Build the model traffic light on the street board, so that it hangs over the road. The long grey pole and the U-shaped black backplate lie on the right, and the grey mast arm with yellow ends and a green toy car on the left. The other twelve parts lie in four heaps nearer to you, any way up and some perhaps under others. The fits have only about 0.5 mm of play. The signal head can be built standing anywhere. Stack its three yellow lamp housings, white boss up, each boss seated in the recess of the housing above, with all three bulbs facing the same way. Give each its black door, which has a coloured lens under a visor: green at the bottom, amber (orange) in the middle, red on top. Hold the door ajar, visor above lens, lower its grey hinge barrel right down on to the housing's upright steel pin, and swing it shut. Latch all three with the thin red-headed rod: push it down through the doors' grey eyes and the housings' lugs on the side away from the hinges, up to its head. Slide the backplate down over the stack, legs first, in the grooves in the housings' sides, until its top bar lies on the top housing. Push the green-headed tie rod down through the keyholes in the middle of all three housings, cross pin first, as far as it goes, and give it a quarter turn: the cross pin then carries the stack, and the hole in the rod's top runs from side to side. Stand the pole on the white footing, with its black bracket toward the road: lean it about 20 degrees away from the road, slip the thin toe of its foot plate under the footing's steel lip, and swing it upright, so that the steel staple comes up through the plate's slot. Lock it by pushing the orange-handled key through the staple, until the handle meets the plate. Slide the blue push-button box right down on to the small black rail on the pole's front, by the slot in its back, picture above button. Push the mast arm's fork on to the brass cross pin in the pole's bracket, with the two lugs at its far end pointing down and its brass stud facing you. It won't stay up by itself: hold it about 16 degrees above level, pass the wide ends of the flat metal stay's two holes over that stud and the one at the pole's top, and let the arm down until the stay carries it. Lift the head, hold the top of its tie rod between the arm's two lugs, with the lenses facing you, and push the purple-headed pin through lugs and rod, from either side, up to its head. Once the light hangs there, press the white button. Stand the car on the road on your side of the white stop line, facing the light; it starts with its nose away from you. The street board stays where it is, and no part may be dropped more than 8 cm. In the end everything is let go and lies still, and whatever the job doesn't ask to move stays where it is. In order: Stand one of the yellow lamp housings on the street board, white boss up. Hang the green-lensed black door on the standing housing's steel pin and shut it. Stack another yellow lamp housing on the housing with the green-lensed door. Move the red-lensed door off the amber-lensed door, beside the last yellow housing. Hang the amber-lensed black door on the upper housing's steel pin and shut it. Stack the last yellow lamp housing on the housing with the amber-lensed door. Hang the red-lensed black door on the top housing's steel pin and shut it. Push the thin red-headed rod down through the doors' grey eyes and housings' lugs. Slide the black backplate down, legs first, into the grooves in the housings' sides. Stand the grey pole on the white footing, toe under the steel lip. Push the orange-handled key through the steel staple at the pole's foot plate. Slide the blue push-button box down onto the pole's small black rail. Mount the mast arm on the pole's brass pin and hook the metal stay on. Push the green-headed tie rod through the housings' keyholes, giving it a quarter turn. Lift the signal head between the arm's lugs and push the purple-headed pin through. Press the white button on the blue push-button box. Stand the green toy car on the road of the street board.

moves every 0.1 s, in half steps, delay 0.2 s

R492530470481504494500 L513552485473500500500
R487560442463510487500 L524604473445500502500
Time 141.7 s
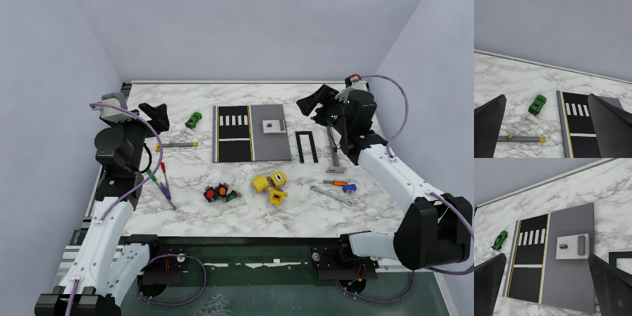C560 R559653387471527592584552511086 L442631368501493600594466496086

R469570395449508478500 L548636439423506506500
R458558358448504472500 L564638411413512513500
R467536336455502466500 L559612383418516520500
R484526330459500462500 L548590365424516526500
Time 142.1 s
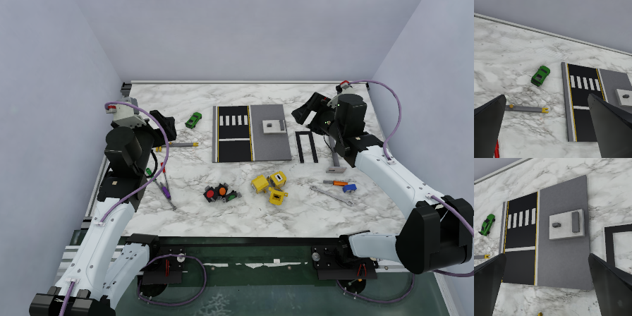C560 R553662376474547585589546502086 L449649362505523597595469503086

R510524328465500455500 L523576351430516534500
R531524329467500451500 L506568344432518540500
R555516333475498448500 L487550350442518541500
R573506340480496445500 L473536357451518541500
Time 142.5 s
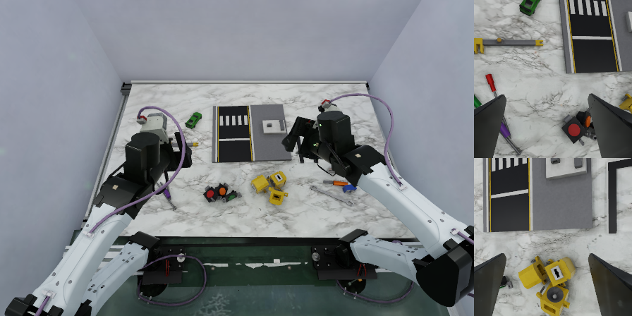C560 R548665350478564574596529503086 L458660343512555583598483497086

R588496357489494445500 L482506395471518527500
R596490373494492447500 L495486429486516516500
R572478410503490465500 L496482464495508507500
R545466438509488482500 L497482484
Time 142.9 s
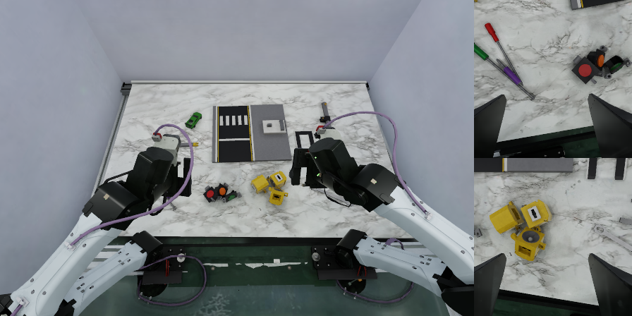C560 R554667327487574567599506512086 L458664326513571570599497485086

R527466469510494493500 L495486494
R517470489510500497500 L495484498
R515476499507506497500 L497482499503496496500
R511478504506508499500 L500482500505496496500
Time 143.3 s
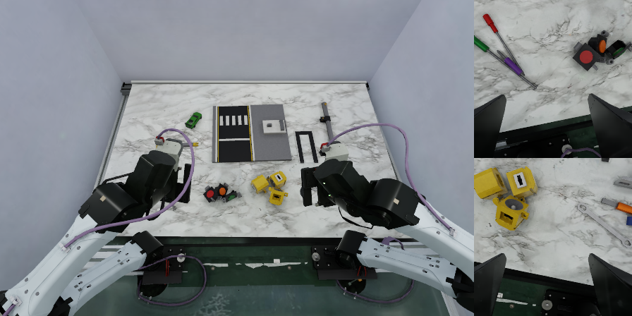C560 R559665318487573567598499520086 L458664324513572568598499483086

R509478505506506499500 L501484502505496496500
R507478505507506501500 L500490500
R504480505505504502500 L500496500
R504490503
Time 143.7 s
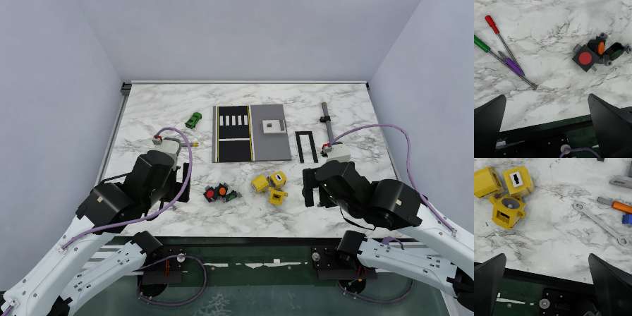C560 R560664318489572568598498518086 L458662324513571569599498484086

R503496501
hold
hold
hold
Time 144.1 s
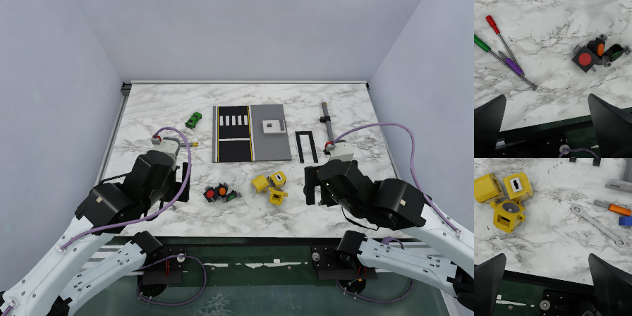C560 R560663319489571569598498517086 L458662324513571570599497485086

hold
L524492508495514504472
L547482515492526506472
L587476533486542511479
L618480545479554517500
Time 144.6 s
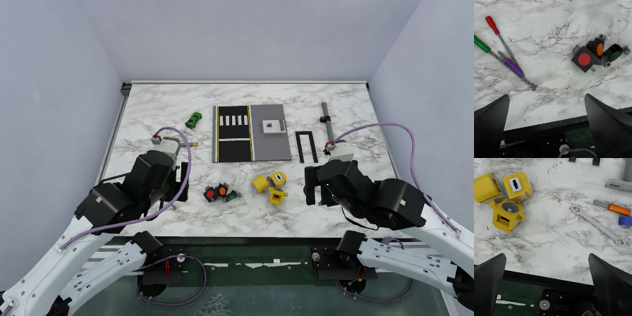C560 R560663319490571569598498517086 L460660324514570570598498483060

L640494550476560519500
L650502552476560519500
L652514546477558513500
L652522542481558511500
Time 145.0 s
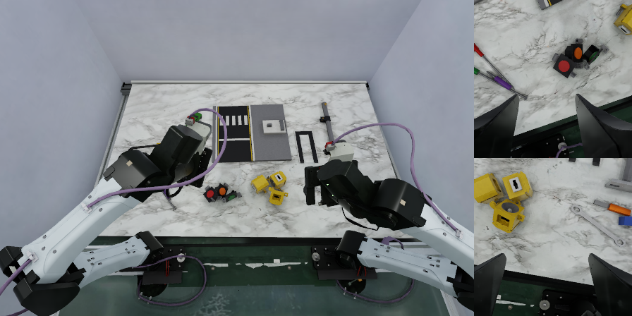C560 R560663319490571569598498517086 L479658333520580556592504460058

L650532534481556507500
L650544529483554506500
L646562522481552507500
L643574515481552507500
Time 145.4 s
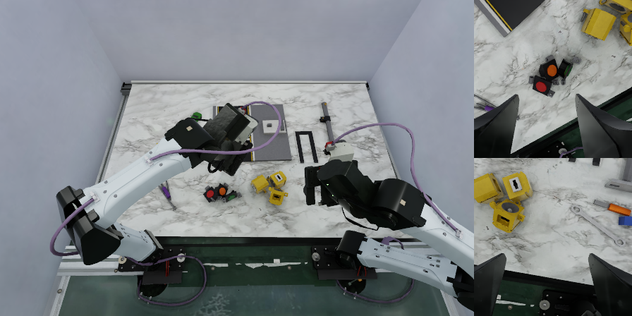C560 R560663319489571569598498517086 L502662340526587542579505439058

L638584509482550504500
L635588503482550504500
L624592500485544501500
L617592499487540500500
